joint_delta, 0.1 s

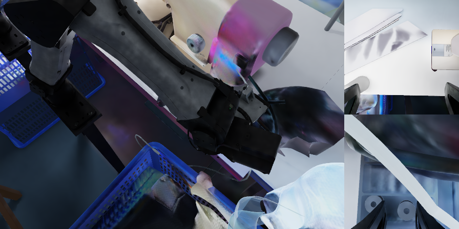R joints -70 121 79 -39 -31 -69, 219 -522 9, 53 3 -85, 2 -100 -3, 35. L joints 14 77 97 -83 5 10, 274 211 297, 45 1 -89, 4 -100 0, 98. Camera -27 -598 559, 30 33 -89, 71 -70 -2

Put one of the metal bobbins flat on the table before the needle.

R499507494525510509499
